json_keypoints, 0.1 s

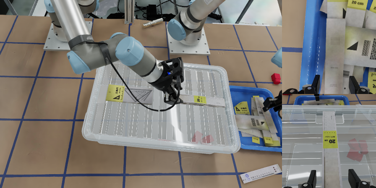R 523 204 212, 6 66 -74, 100 -9 0, 56. L 510 694 58, 4 1 -100, 0 -100 -1, 51. Camera 870 7 830, -49 6 -87, 2 100 6
{"right": {"points": [516.3, 124.3, 300.9, 485.4, 207.4, 211.6, 561.1, 200.7, 211.5]}, "left": {"points": [504.7, 692.8, 177.8, 510.1, 658.7, 57.5, 509.8, 730.0, 58.4]}}

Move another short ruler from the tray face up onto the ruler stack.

{"right": {"points": [516.3, 124.3, 305.4, 485.2, 207.5, 216.1, 561.3, 200.6, 215.8]}, "left": {"points": [505.3, 693.7, 174.4, 510.7, 659.4, 54.1, 510.5, 730.9, 55.0]}}
